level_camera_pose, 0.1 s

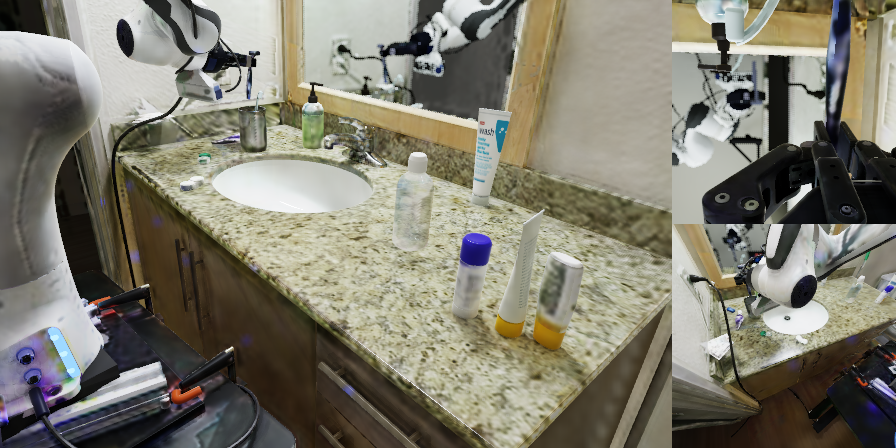R -220 145 1259, 57 17 80, -81 0 58, 12. Camera 377, 1 43 90, 100 -2 0
R445536565557517580419500558012

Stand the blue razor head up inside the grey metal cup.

R444536567557516581418500558000
